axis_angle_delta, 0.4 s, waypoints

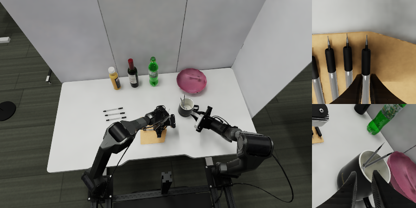R 309 -211 137, 72 58 -39, 68 -48 55, 17. L 280 -7 25, 5 11 -99, -100 3 -5, 8. Camera -133 16 1063, 49 -2 -87, -8 -100 -2

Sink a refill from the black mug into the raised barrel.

right position: 0.3 0.2 -0.2; rotation: -0.85 0.15 -0.50 0.1; gripper: 1.7
left position: 0.0 0.2 -0.4; rotation: -0.09 -0.99 0.11 0.5; gripper: 2.3
